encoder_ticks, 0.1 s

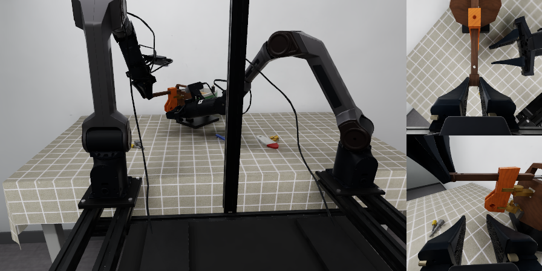R joints 49 127 -70 -7 -36 5, 361 160 95, 56 78 -30, 81 -58 -1, 40. L joints 2 93 -72 -18 60 56, 359 249 165, 24 -21 -95, -74 -67 -4, 19. Camera -560 126 375, 92 -8 -37, -8 -100 0
2608,3498,1254,1973,1644,2101,40,2075,3109,1229,1847,2731,2690,19

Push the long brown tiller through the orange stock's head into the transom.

2608,3498,1254,1973,1644,2101,41,2049,3127,1204,1855,2722,2656,16
